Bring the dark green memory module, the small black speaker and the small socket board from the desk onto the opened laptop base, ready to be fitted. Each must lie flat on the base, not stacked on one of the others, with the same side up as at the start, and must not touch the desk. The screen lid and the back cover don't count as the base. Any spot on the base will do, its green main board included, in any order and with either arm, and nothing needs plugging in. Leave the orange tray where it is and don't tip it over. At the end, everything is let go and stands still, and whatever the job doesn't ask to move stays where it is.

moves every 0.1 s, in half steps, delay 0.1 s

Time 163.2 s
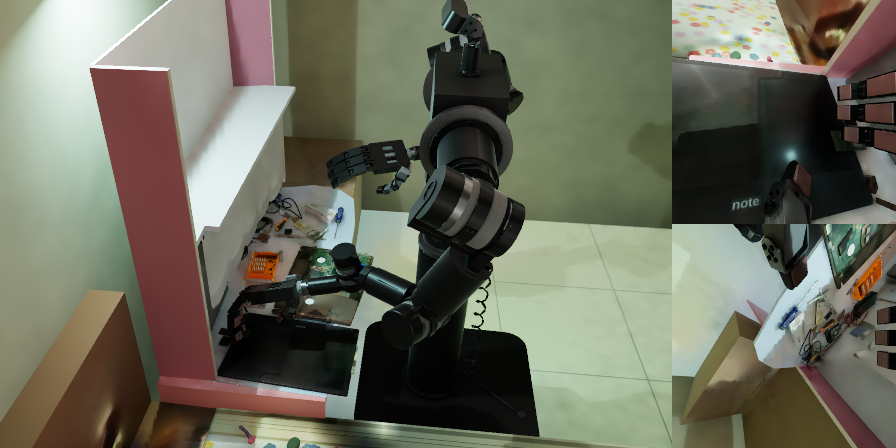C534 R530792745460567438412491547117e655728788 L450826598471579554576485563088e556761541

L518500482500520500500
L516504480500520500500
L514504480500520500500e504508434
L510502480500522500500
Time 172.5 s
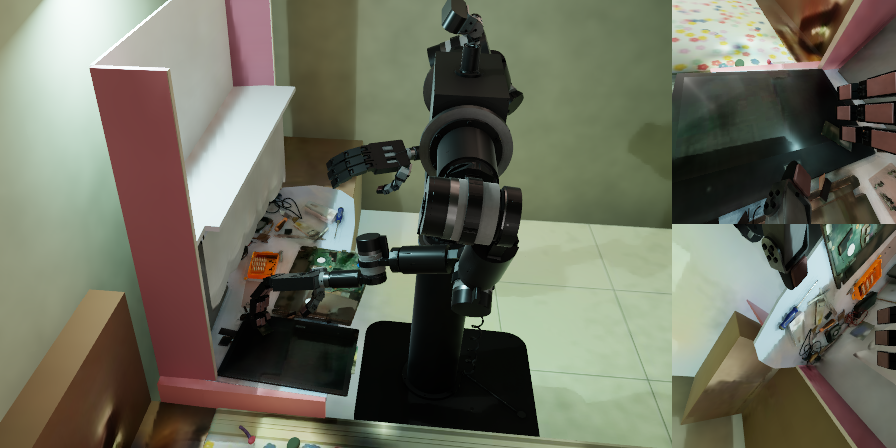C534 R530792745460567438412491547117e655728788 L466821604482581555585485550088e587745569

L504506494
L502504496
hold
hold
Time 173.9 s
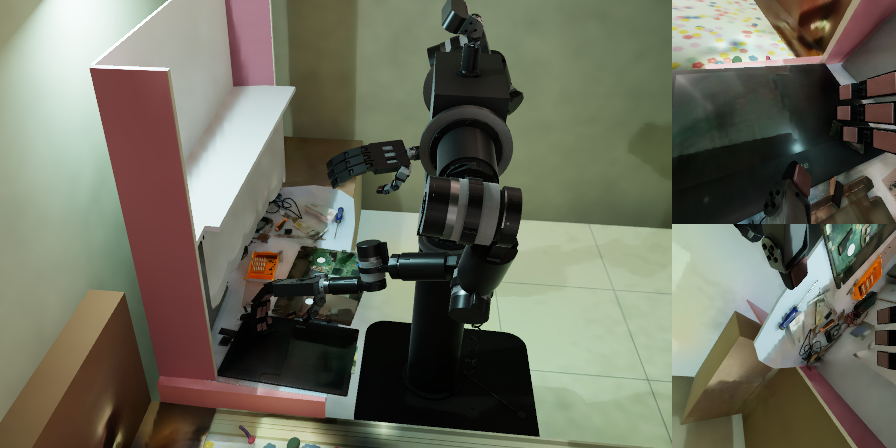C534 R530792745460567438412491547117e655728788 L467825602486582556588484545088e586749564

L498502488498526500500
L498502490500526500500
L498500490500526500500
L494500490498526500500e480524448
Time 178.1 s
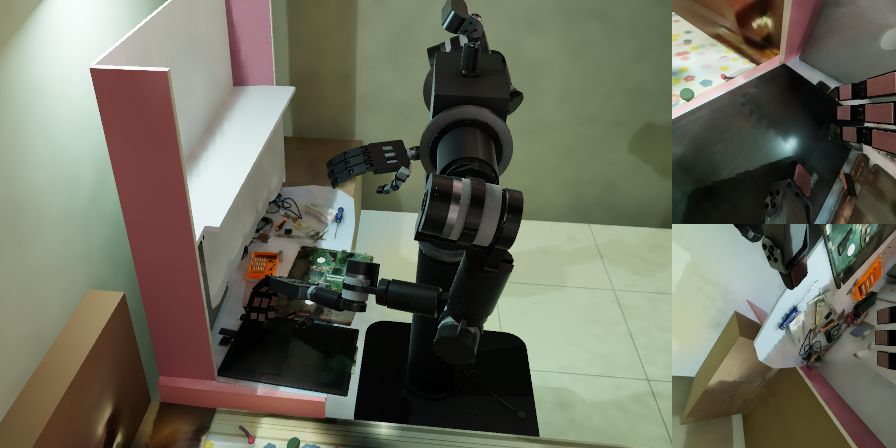C534 R530792745460567438412491547117e655728788 L464823599512584552599485502088e577760540

L500506498
L500506498
L502506500
L502504500
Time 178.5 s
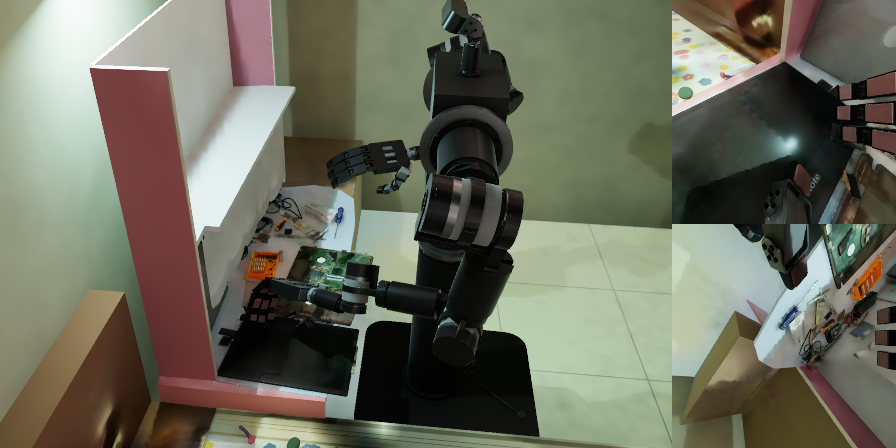C534 R530792745460567438412491547117e655728788 L464824599512584552599485502088e577760539

L500504500
hold
L502502498498504500500
L502502496498506500500
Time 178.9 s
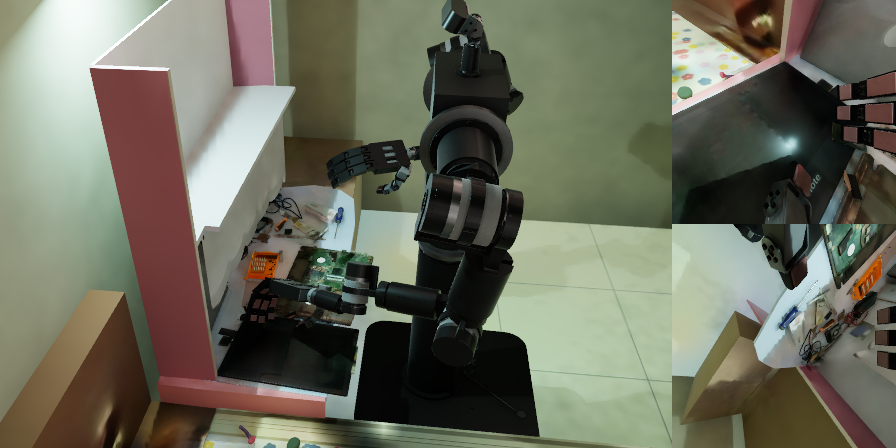C534 R530792745460567438412491547117e655728788 L464825599512585552599485501088e576760538

L502500494500506500500
L502500494500506500500
hold
L500500498500504500500
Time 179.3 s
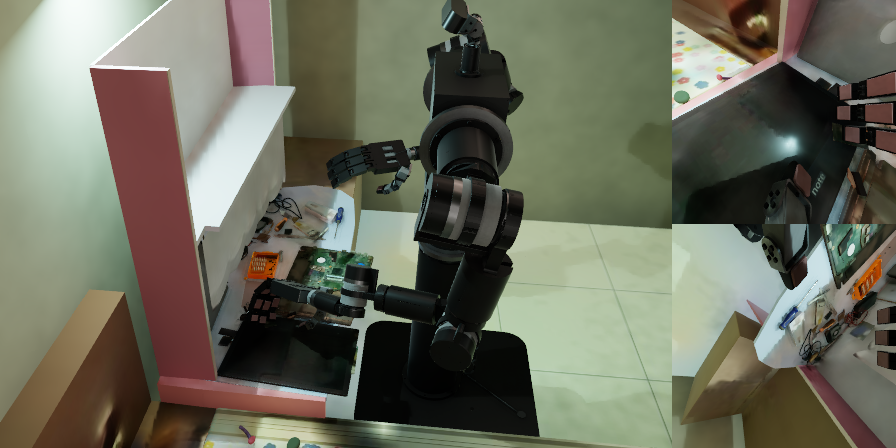C534 R530792745460567438412491547117e655728788 L465825598514585551599485497088e575761535

L502500496500506498500
L502500494500506500500
L500500496500506500500e488506472
L502500496
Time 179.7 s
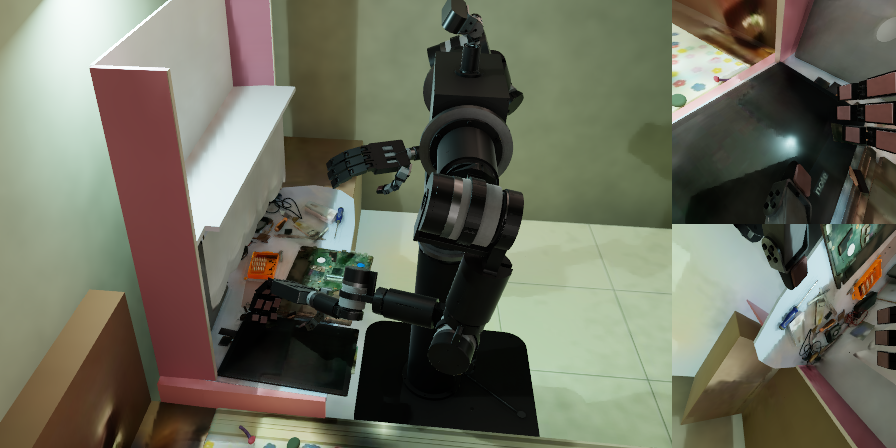C534 R530792745460567438412491547117e655728788 L465825597517585550599485493088e574762532

L500500498
hold
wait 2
L494500498502508500500
L488500498502512500500
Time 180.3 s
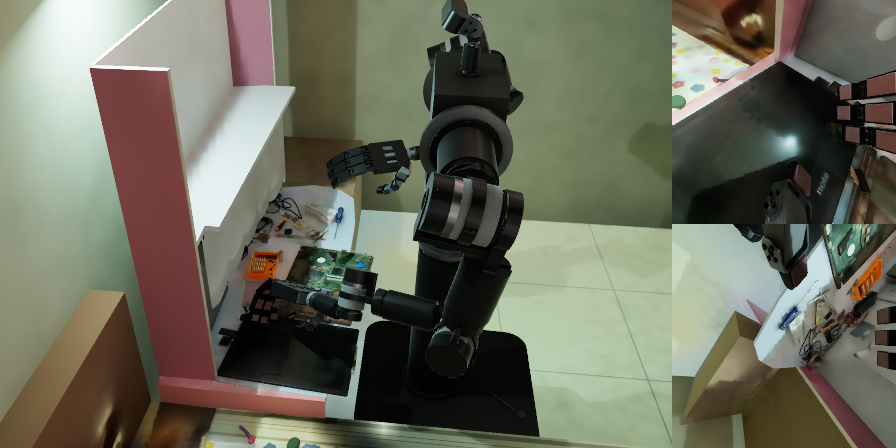C534 R530792745460567438412491547117e655728788 L465825597518585550598484491088e572762529

L484502494500512502500
L484502496500512502500
L484500496500512500500
L486500496500512500500
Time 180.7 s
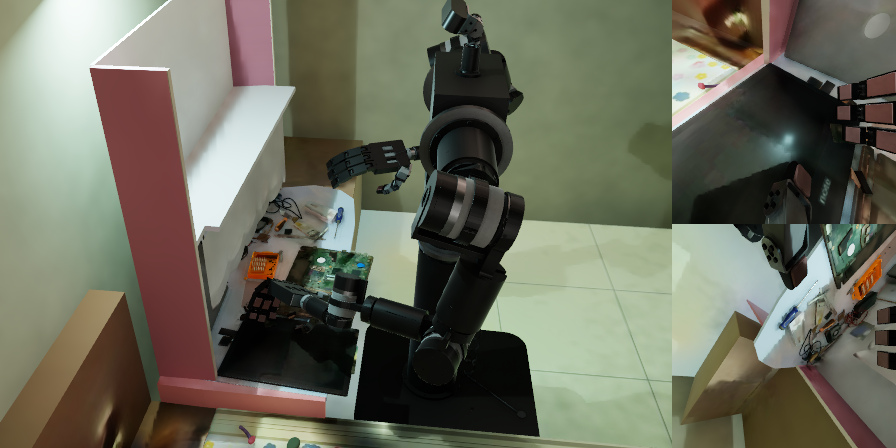C534 R530792745460567438412491547117e655728788 L462825597522584549597485481088e565763522

L490500498500506500500
L492498500500506500500
L492500500500510500500
L490500498500508500500
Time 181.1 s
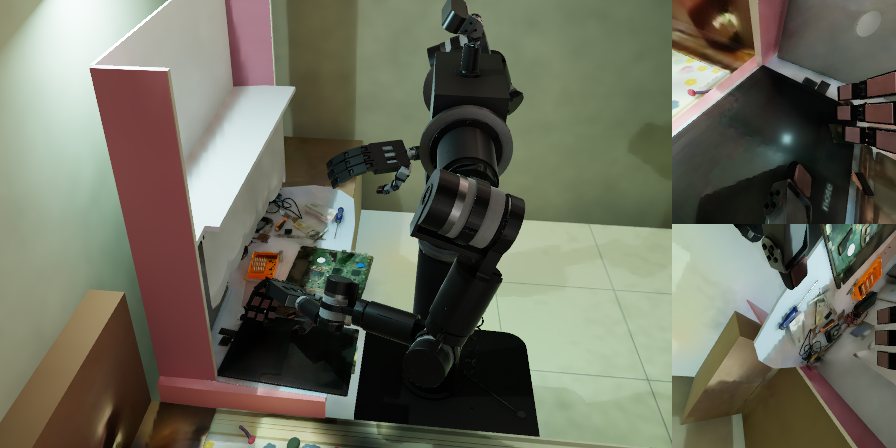C534 R530792745460567438412491547117e655728788 L460825597526584547596485475088e559763518

L490500500500508500500
L492500500500508500500
L492500500500508500500
L494500502500506500500
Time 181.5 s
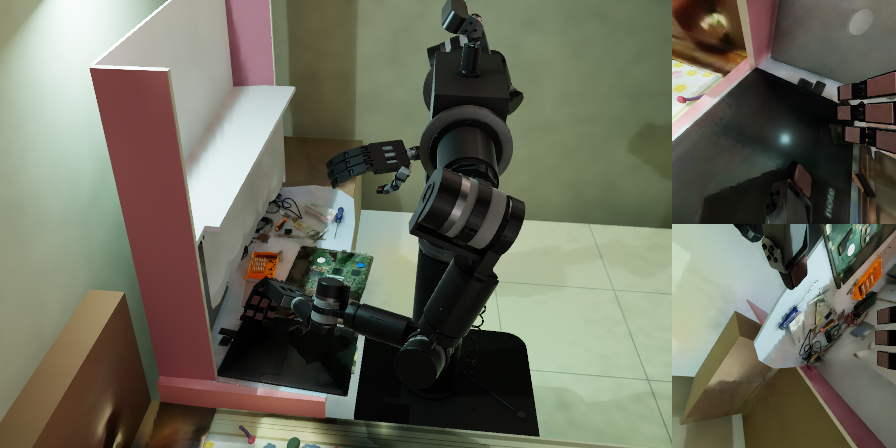C534 R530792745460567438412491547117e655728788 L458825597529584545594485468088e554763516

L494500500500506500500
L494500500500506500500
L494500500500504500500
L496500502500506500500
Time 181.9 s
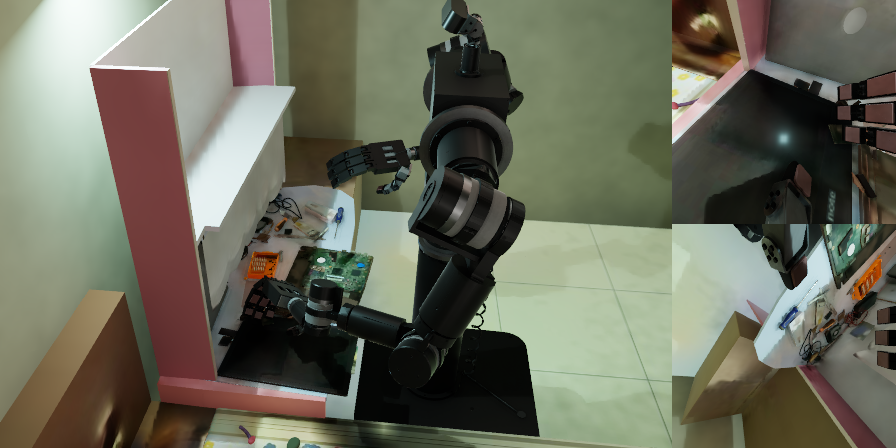C534 R530792745460567438412491547117e655728788 L457825597530584544592485464088e550762515

L496500502
L494500500500504500500
L496500500500506500500
L496500502500504500500
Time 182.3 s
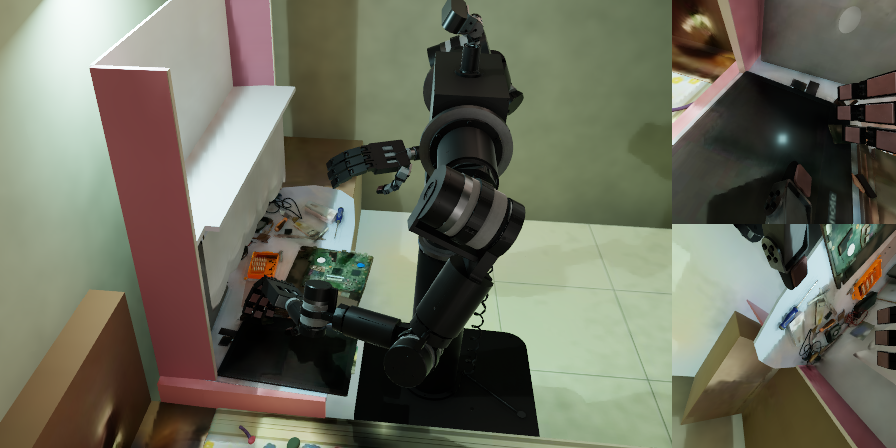C534 R530792745460567438412491547117e655728788 L456825597532584543591485461088e548761515

L494500502500504500500
L494500500500506500500
L496500500
L496500502500504500500
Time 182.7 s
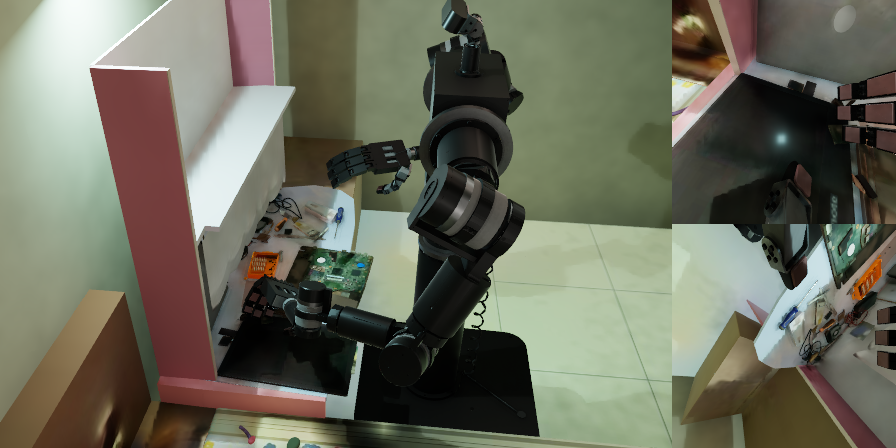C534 R530792745460567438412491547117e655728788 L455825598534584542589485457088e545761514

hold
hold
hold
hold
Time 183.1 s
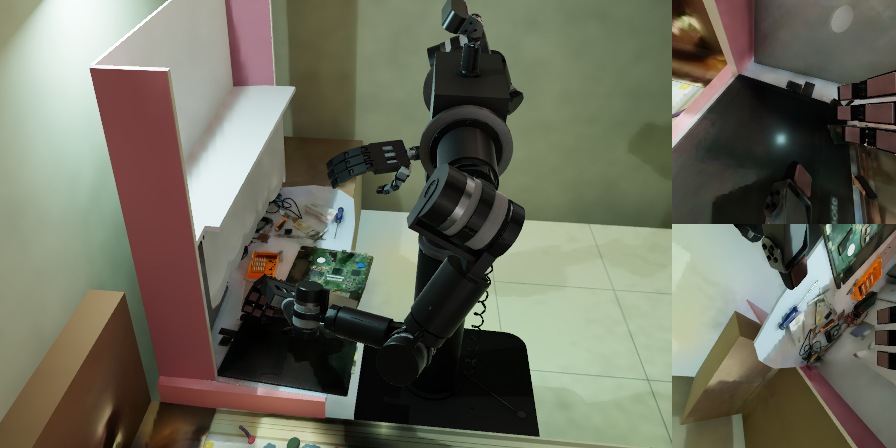C534 R530792745460567438412491547117e655728788 L455825598534585541589486456088e543760514

hold
L500482500
L500466500
L492480510502508504500
L486498520502514506500
L486500520502510504500
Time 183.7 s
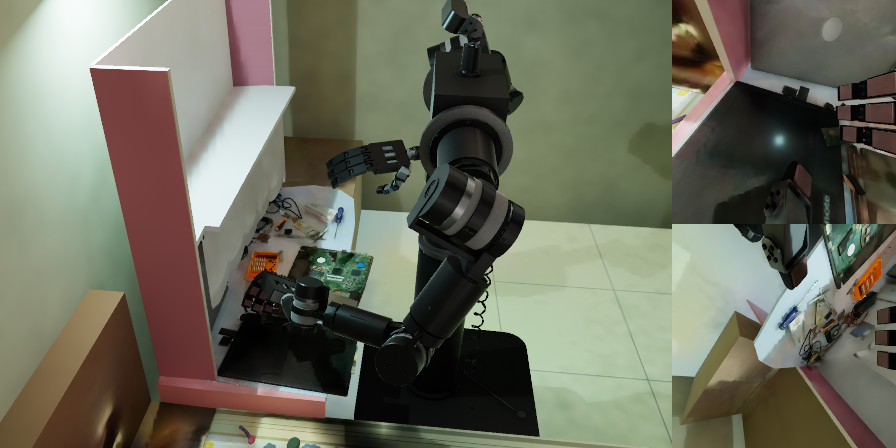C534 R530792745460567438412491547117e655728788 L454821599535585540587487452088e542760514

L486500520504510504493
L486500522504512504493
L486500522502512504500
L486500522504512504500
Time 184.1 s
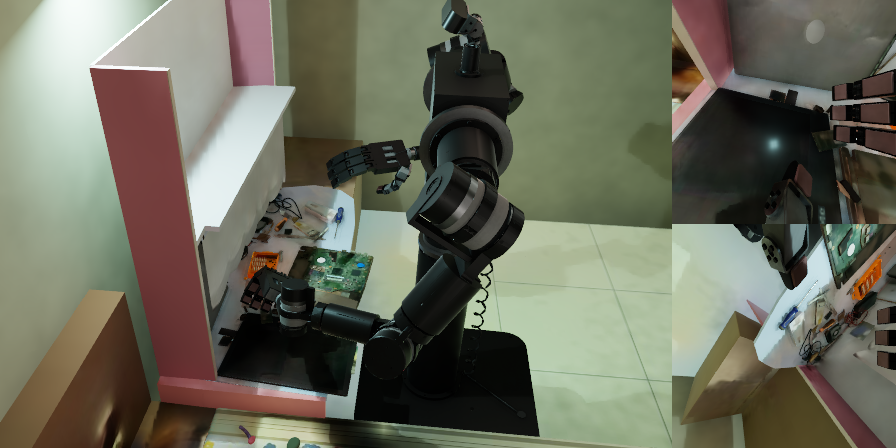C534 R530792745460567438412491547117e655728788 L451822604535585539583491444081e535758517

L486500522504512504500
L488502522502510504500
L488502520502510504494
L488502518504510504494
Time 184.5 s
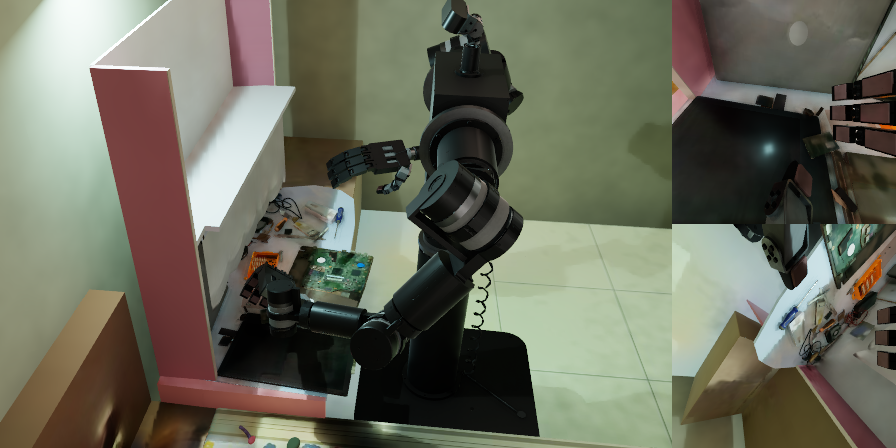C534 R530792745460567438412491547117e655728788 L448822608535586537577495437077e528755521

L490502516504508502500
L492502514502508502500
L494500510
L494500508500504502500
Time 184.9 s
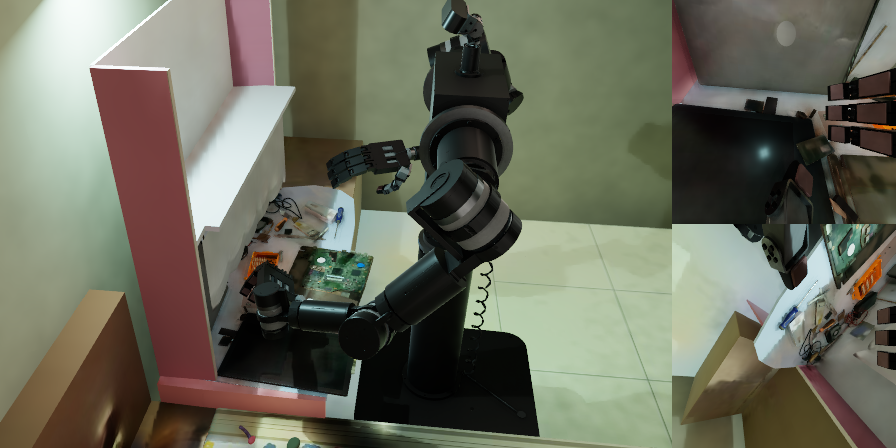C534 R530792745460567438412491547117e655728788 L447823611536586537573499432074e522752525

L494500510502506502500
L494500512502504502500
L494502510502504502500
L494502508502506502500
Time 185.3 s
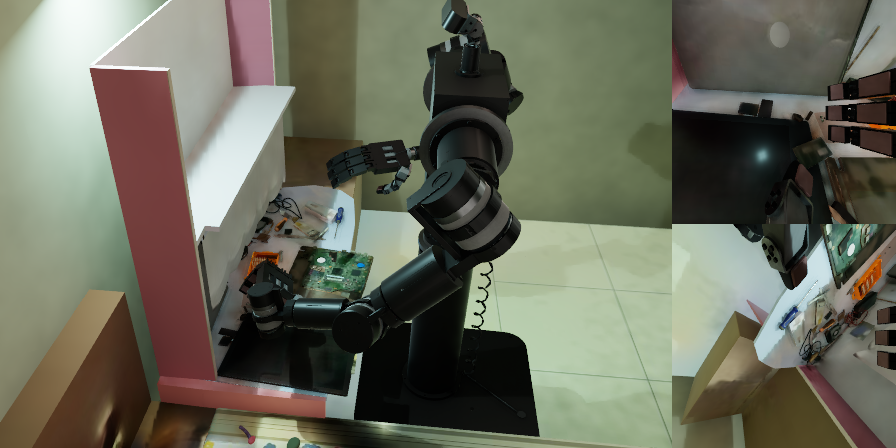C534 R530792745460567438412491547117e655728788 L445824613536586536571501429074e518750527

L494500508
L496500508500502500500
L496500506500504500500
L496500506502504502496
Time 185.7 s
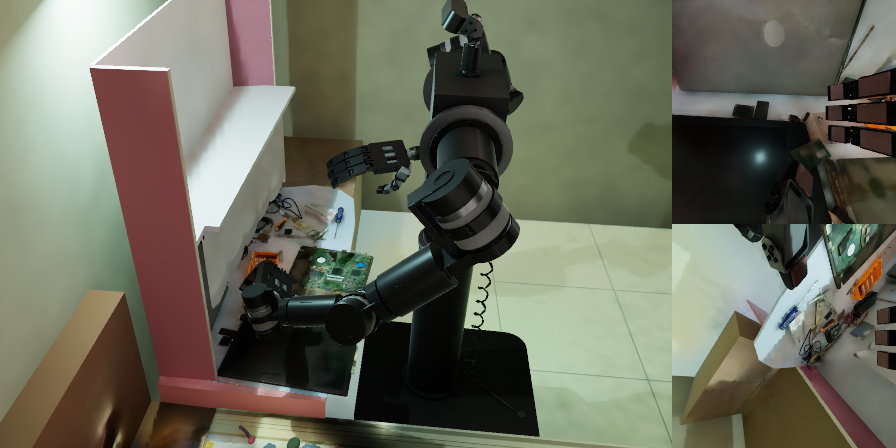C534 R530792745460567438412491547117e655728788 L445824615536586536569501427074e515747530

L496502506
L498502504
L498502504
L498502504500502500500
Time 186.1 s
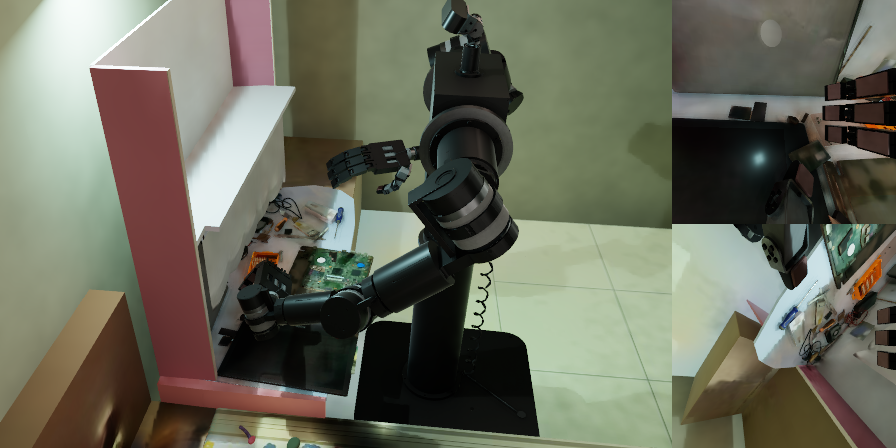C534 R530792745460567438412491547117e655728788 L444825616536586536568502426069e512745532

L498502504
L498502504500502502500
hold
L498502504
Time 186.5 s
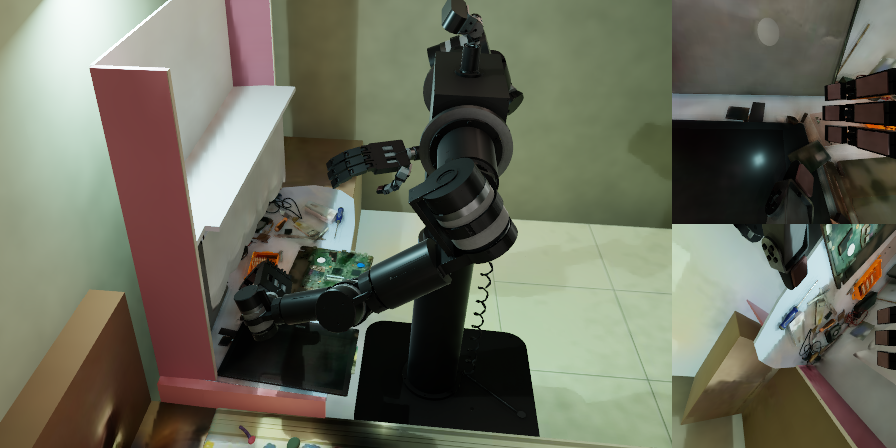C534 R530792745460567438412491547117e655728788 L444825616536587535567503425069e509743535

L498502504502502500500e478480516
L498502504
L496502502500502500500
L498500504
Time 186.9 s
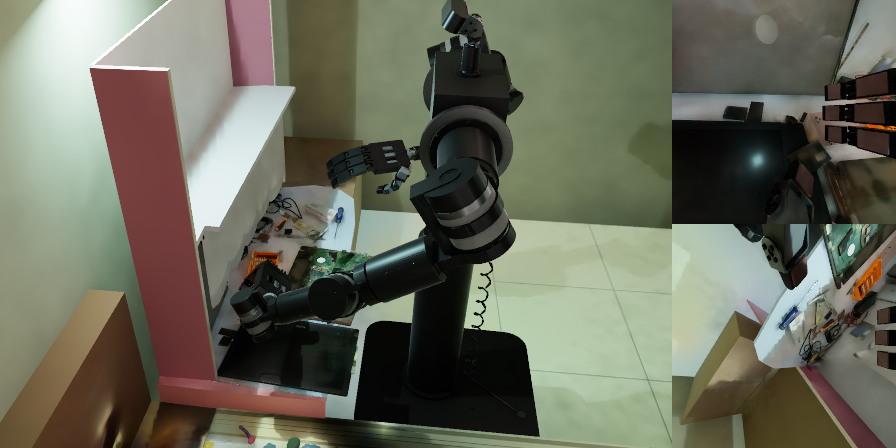C534 R530792745460567438412491547117e655728788 L443826617536586536566504425069e506740538

Le498502498
Le504506492
hold
hold
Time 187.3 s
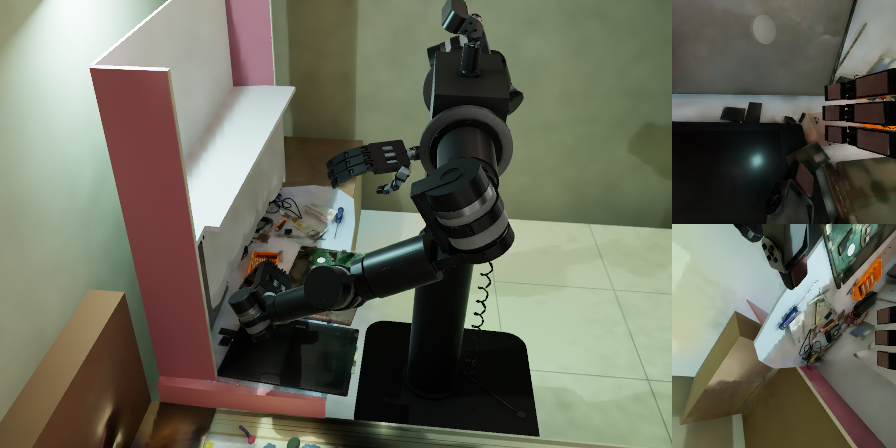C534 R530792745460567438412491547117e655728788 L443826617536586535565504424069e505738539

hold
hold
hold
hold
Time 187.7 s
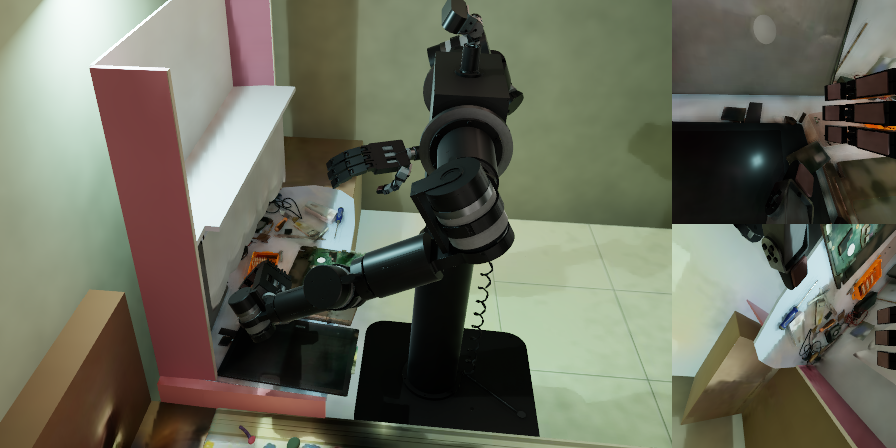C534 R530792745460567438412491547117e655728788 L443826617536586535565504424069e505738539

L500502498500500500496
L500504498
L500504498
L500504498e502506492
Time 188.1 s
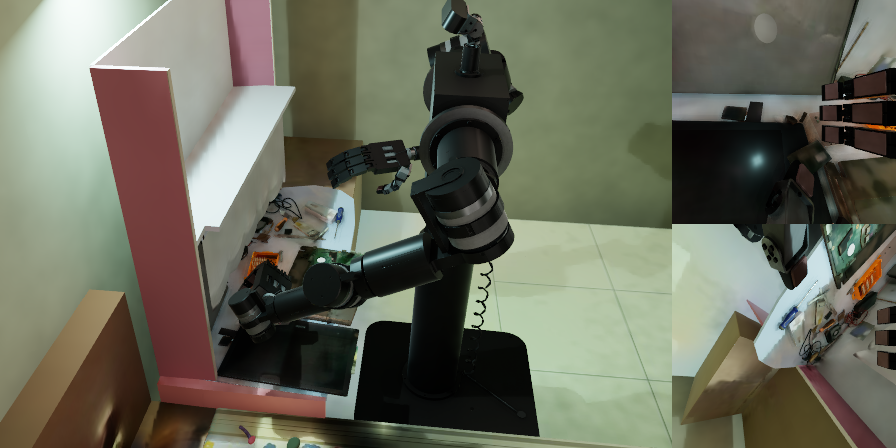C534 R530792745460567438412491547117e655728788 L443826617536586535565504425064e505738540

L500504498e502506492
L500506498
L500504500
L500504500
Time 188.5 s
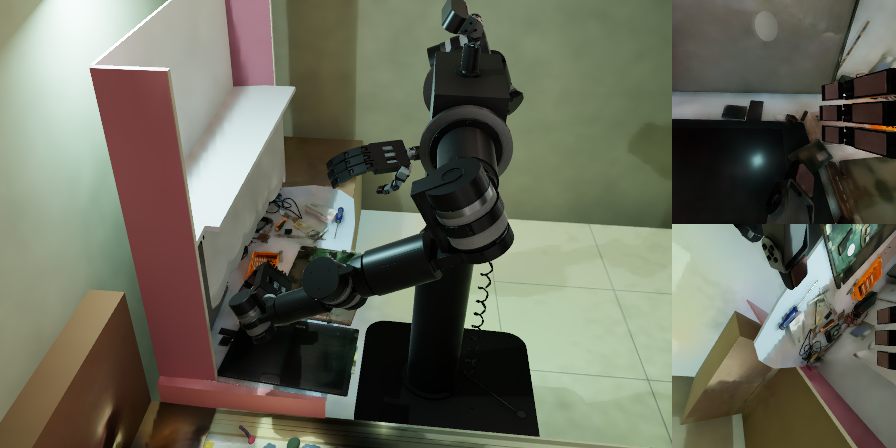C534 R530792745460567438412491547117e655728788 L443827617536586535566504425064e505738540

L498506498
L498504498
L500504500
L500504500
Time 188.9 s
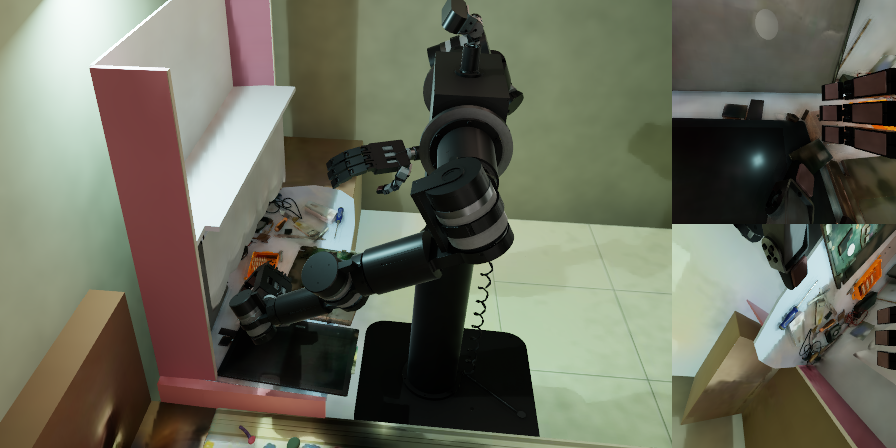C534 R530792745460567438412491547117e655728788 L443828617536587535566503425064e505739540

L498504498
hold
hold
hold
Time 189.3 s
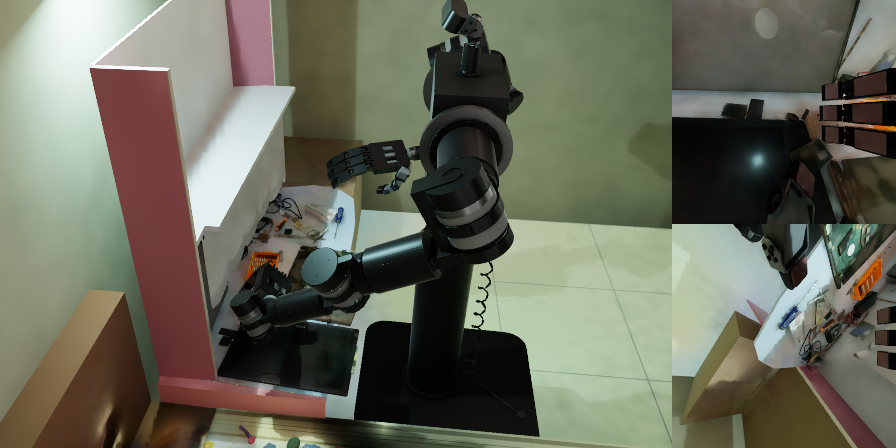C534 R530792745460567438412491547117e655728788 L443828617536587535566503425064e505739539

hold
L500502500500500500494
L500502500500500500494
hold
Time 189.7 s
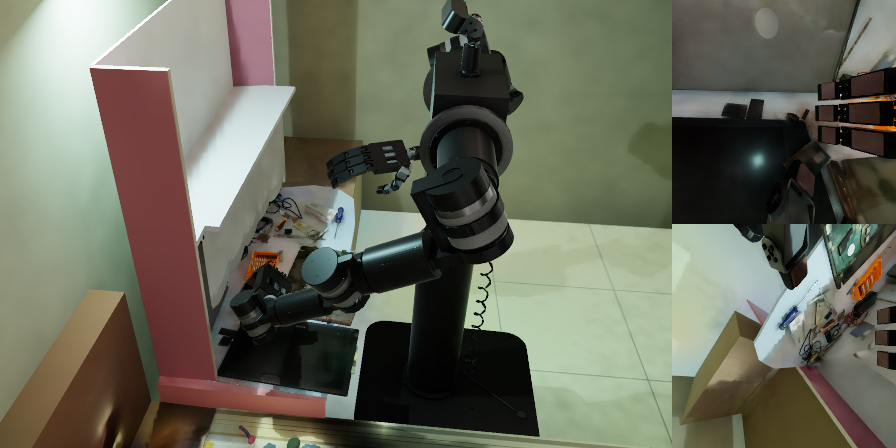C534 R530792745460567438412491547117e655728788 L443828617536587535566503425057e505739539

hold
hold
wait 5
L500502500498500504500
L498502502496500506500
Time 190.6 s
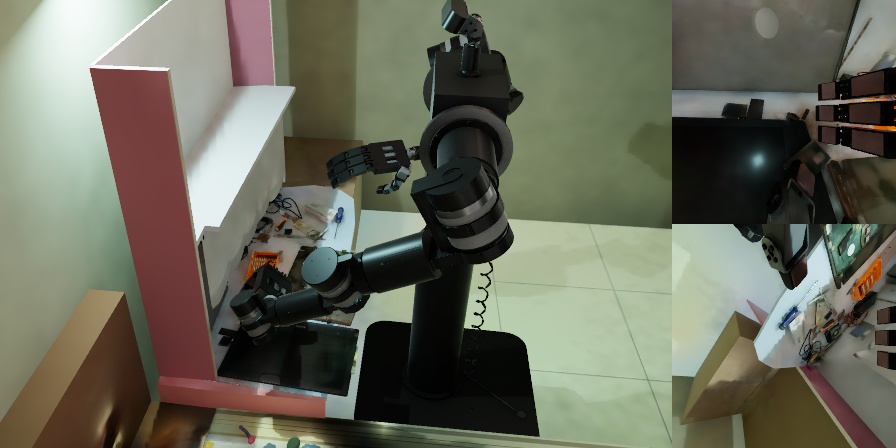C534 R530792745460567438412491547117e655728788 L443828617535587535566504425057e505739539

L500502502494498506500
L500500502494498510500e522534424
L502498502496498506500e524538422
L500508484e512514474
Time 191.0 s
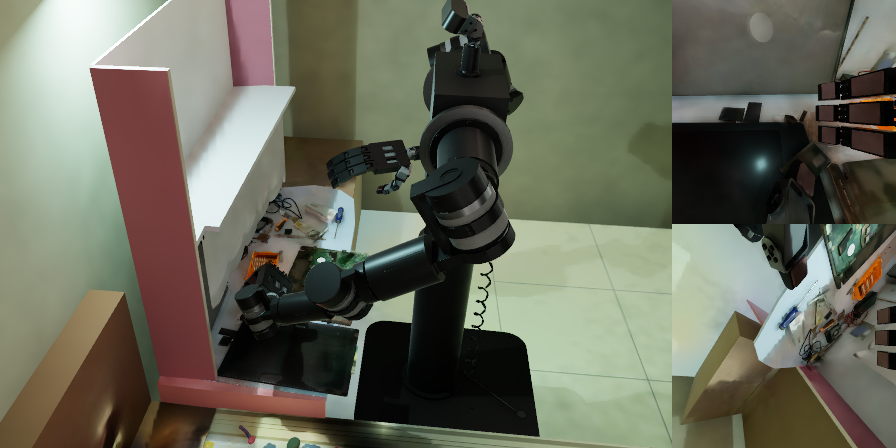C534 R530792745460567438412491547117e655728788 L443829618532589532566504425057e507742534

L498502498
L498502500
L498504500
L500500500
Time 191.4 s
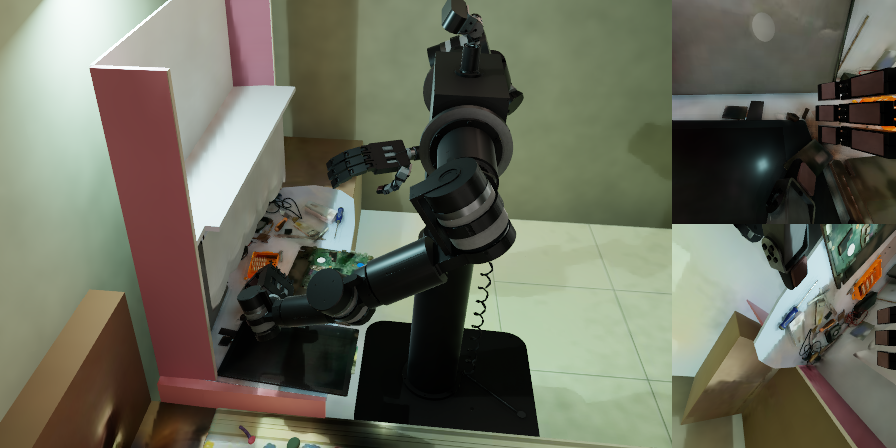C534 R530792745460567438412491547117e655728788 L443830617531590532566504425057e508743532

L500500500
hold
hold
hold
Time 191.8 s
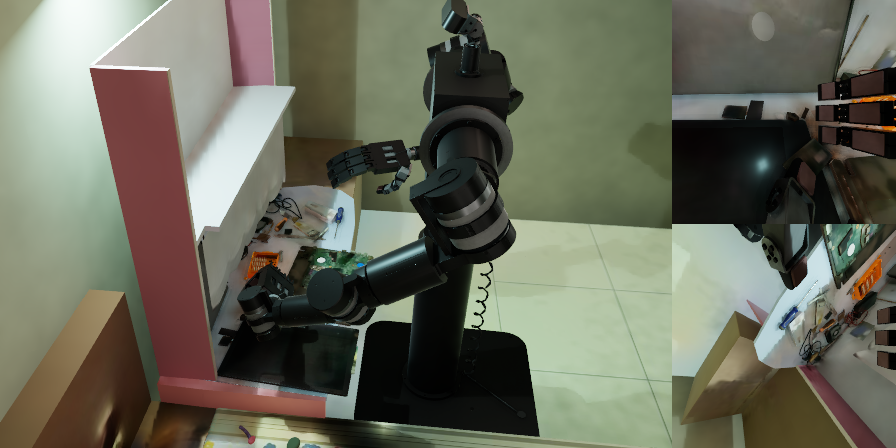C534 R530792745460567438412491547117e655728788 L444830617531590532566504425057e508743532

hold
L498500498502500502500
L498500498506500504500
L500500498506500504500
L500500500506500504500
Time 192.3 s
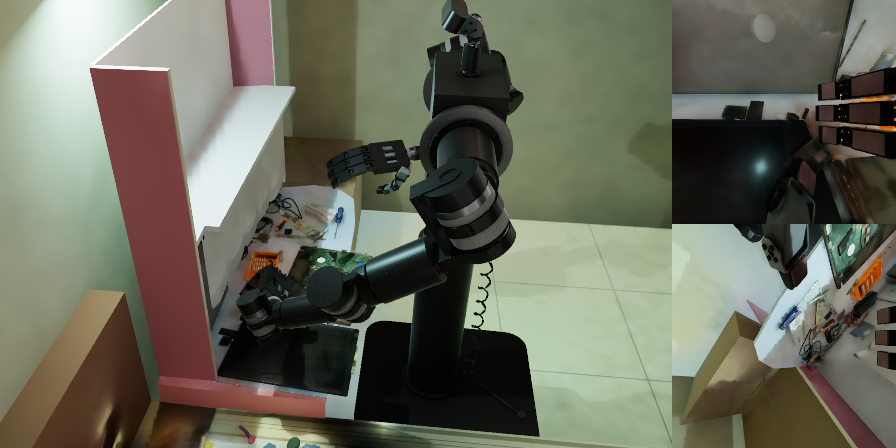C534 R530792745460567438412491547117e655728788 L443830617529589534565507425057e508743534

Le496492522
hold
hold
hold
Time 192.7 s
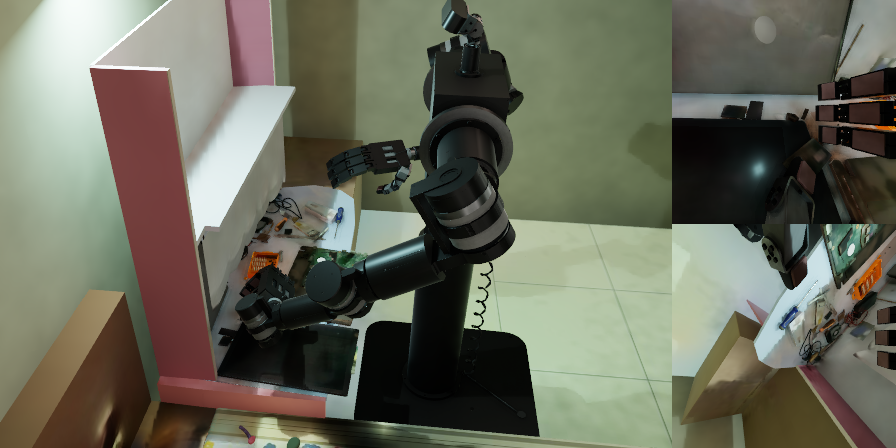C534 R530792745460567438412491547117e655728788 L444830617528589536565509425057e507742537

L500502498500500500495
L500502498500500500495
hold
hold
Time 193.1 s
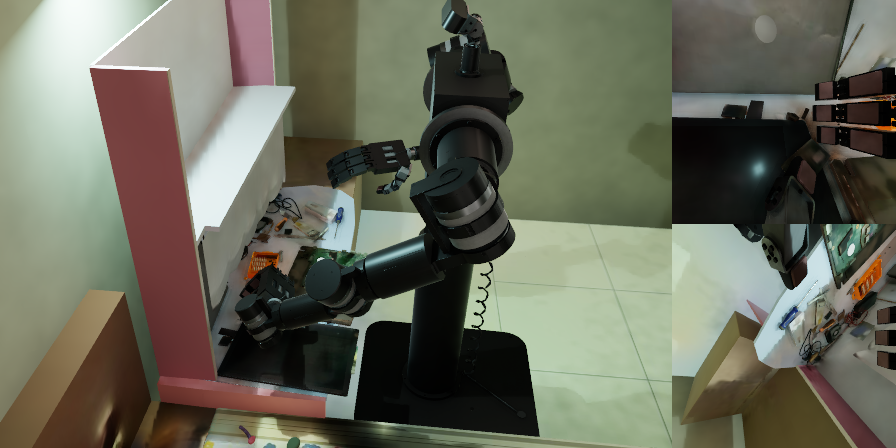C534 R530792745460567438412491547117e655728788 L444830617529589536565509425051e507742537

hold
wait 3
L500498500502498504500
L502498498504498506500
L504500494504498506500
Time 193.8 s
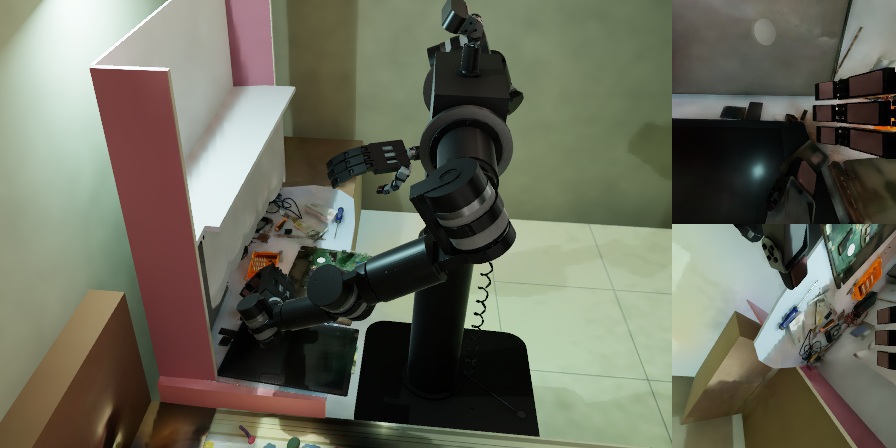C534 R530792745460567438412491547117e655728788 L444830617527589537566511425051e508743535

hold
L502498496502498504500
L500496496502496506500
L500498494502496508500
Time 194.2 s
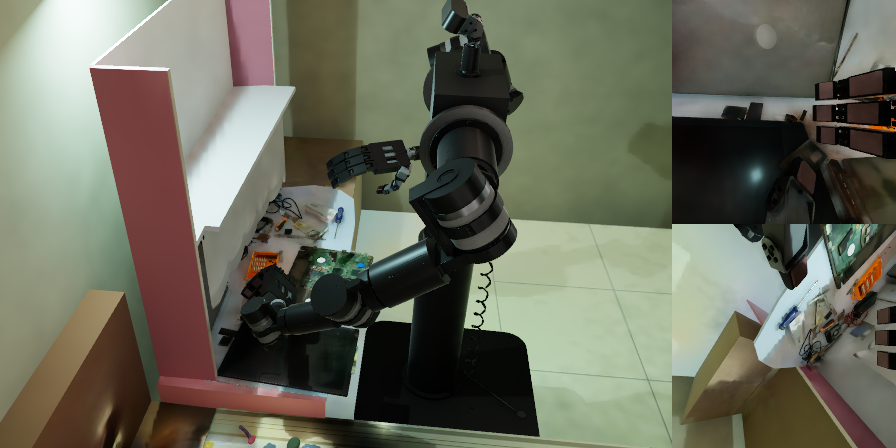C534 R530792745460567438412491547117e655728788 L444829617524589539566515426051e511745531

L500498494502498506500
L500498494502496504500
L500496494502496506500
L502498494502496506500
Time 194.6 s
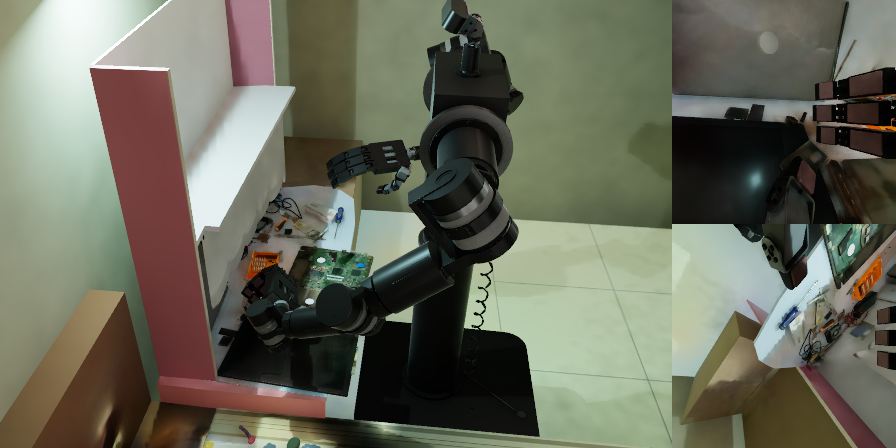C534 R530792745460567438412491547117e655728788 L445829617519589541567518428051e514748527

L498498494502496506500
L498498496
L496498496
L494498494
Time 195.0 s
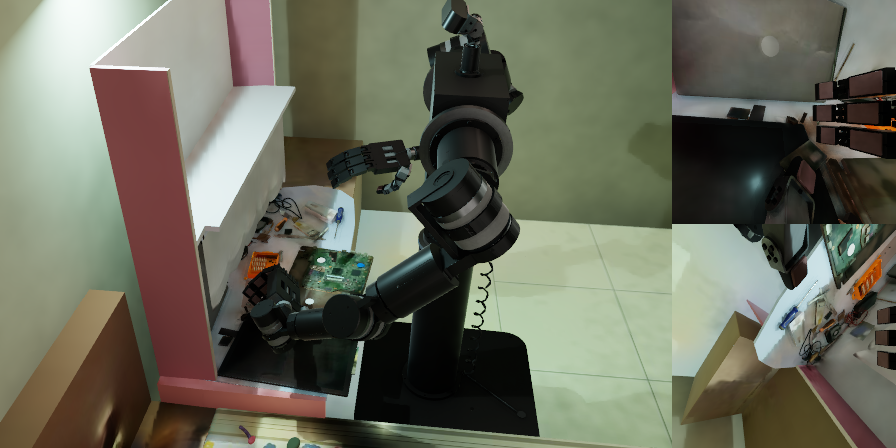C534 R530792745460567438412491547117e655728788 L446828616517589541567520429051e517750526

L494500494
L496500496
hold
hold
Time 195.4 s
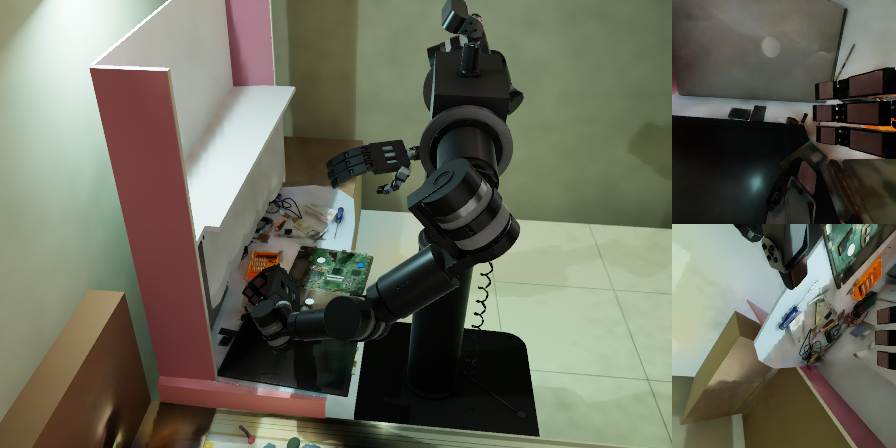C534 R530792745460567438412491547117e655728788 L445828616517590541568520429051e517750526

L496500498498500502500
L494500498
L494498498498502502500
L494498498496502504500
L492500498
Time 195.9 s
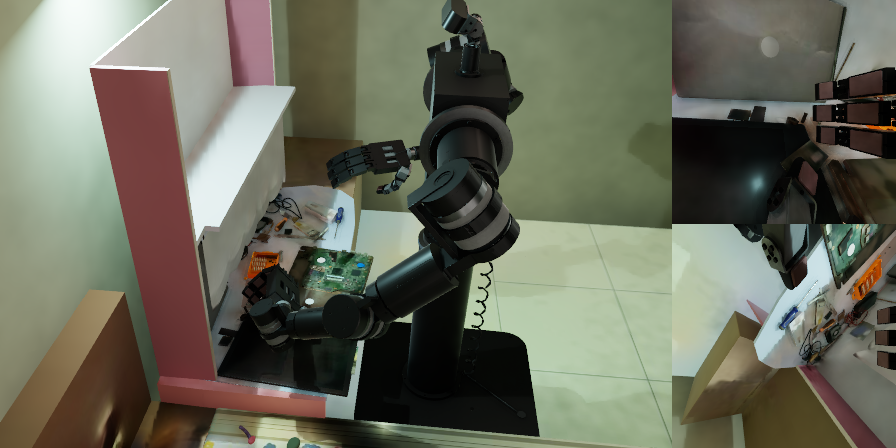C534 R530792745460567438412491547117e655728788 L445828616516590540567520428051e516750526

L494498500
L492498498498502502500
L492500498496502504500
L492500500
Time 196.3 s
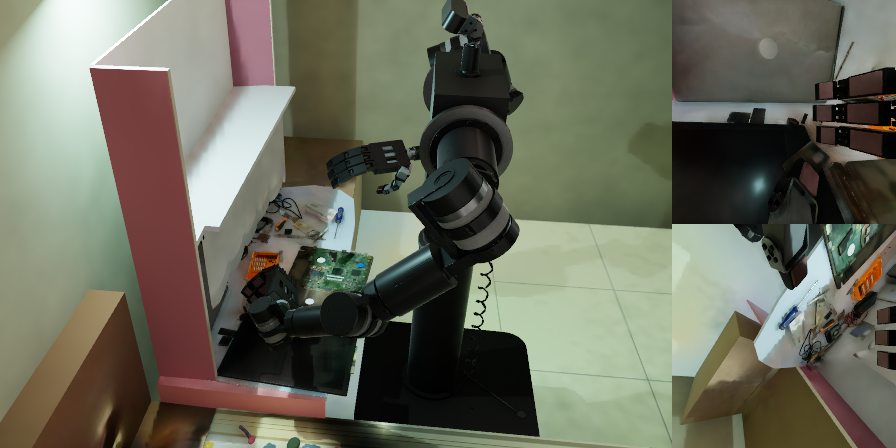C534 R530792745460567438412491547117e655728788 L444828616516591538566519427051e515749527

L496498498498500502500
L496498500496502502500
L496500502
L496500504498502502500
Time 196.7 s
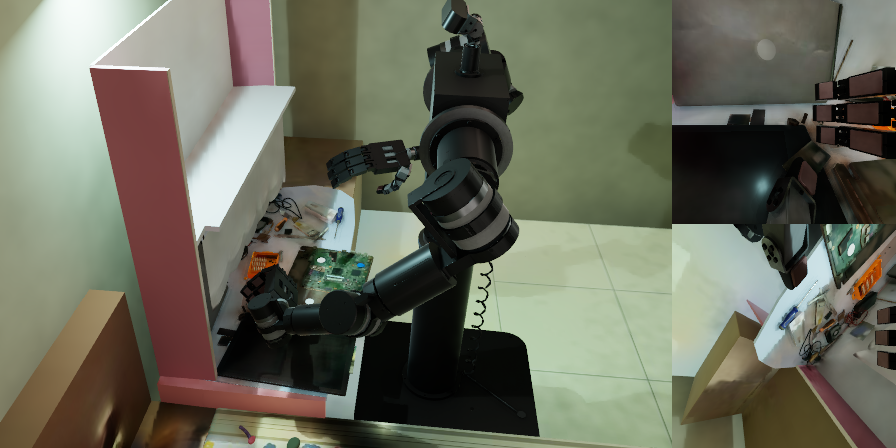C534 R530792745460567438412491547117e655728788 L443829616515592535565518426051e515748527

L496500504
L496498502498502502500
L498498502
L500498504
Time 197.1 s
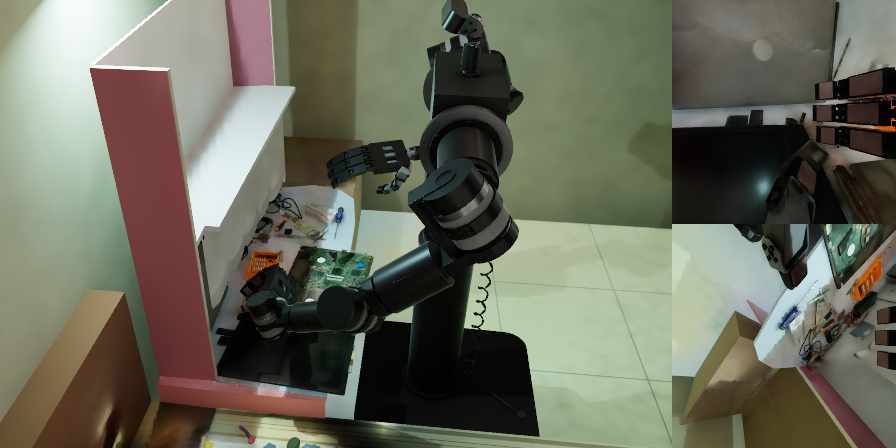C534 R530792745460567438412491547117e655728788 L442829617515593534563517424051e514747529

L500500504498500502500
L500500504
L500498504498502500500
L500500502
